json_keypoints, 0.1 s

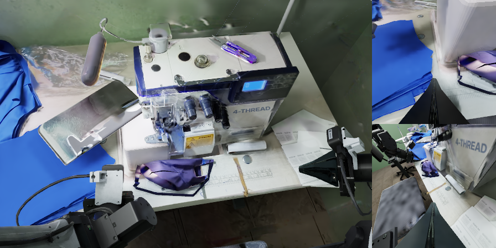R 186 -338 113, 29 83 -48, 89 -42 -19, 0. L 237 84 16, 78 -7 -62, -9 -100 -1, 0. Camera -16 11 709, 50 -15 -85, -17 -98 8
{"right": {"points": [150.3, -437.2, 170.4, 176.8, -333.6, 115.1, 194.6, -342.1, 111.3]}, "left": {"points": [143.2, 91.5, 90.9, 235.7, 73.7, 15.9, 237.5, 93.6, 16.1]}}

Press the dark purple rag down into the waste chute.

{"right": {"points": [150.4, -437.0, 170.7, 176.8, -333.3, 115.4, 194.6, -341.8, 111.6]}, "left": {"points": [145.7, 95.9, 102.4, 236.9, 75.7, 26.4, 239.2, 95.6, 26.6]}}
